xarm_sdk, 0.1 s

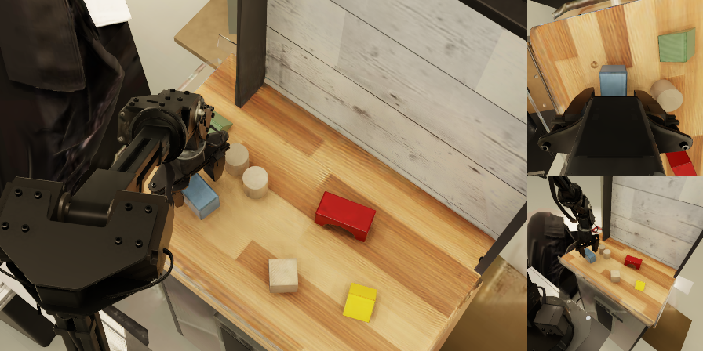R 247 135 36, -1 0 -100, 98 -21 -1, 45. Camera 11 -147 849, 32 25 -91, 62 -79 0
arm.set_servo_cartesian([246.6, 134.7, 36.1, -179.7, 0.2, 78.0])
arm.set_gripper_position(685)

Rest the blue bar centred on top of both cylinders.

arm.set_servo_cartesian([246.2, 134.1, 28.5, -179.2, 0.9, 78.1])
arm.set_gripper_position(705)
